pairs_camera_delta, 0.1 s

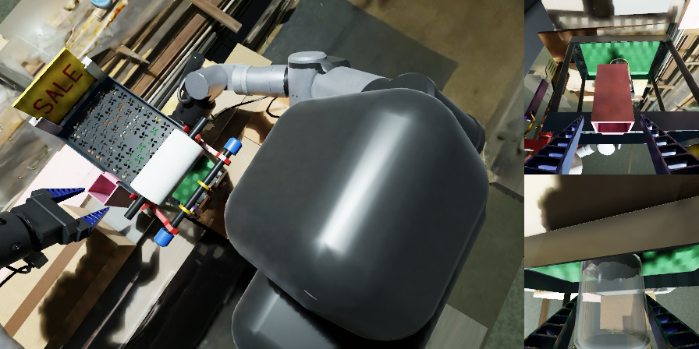R -279 -59 928, -50 59 63, 64 74 -20, 77. L -372 58 674, 35 -25 90, -82 -55 17, 72. Camera 950, 0 -18 -98

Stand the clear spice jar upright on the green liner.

R: position x=+0 y=+1 z=+1 rotation rx=+0.0 ry=+0.3 rz=+0.1 grip=-41 | L: position x=+0 y=+0 z=+0 grip=+1
